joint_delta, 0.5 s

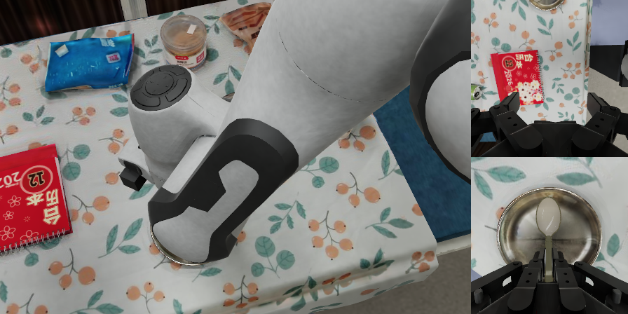R joints 12 14 22 -149 -14 155 -47, 329 -12 35, -8 -7 -99, 74 -67 -1, 8. L joints 0 -41 -1 -154 0 113 45, 327 244 309, -1 2 -100, -100 2 1, 85. Camera 6 25 814, 47 -13 -87, -25 -97 1

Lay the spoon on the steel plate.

R516501484496491511523492
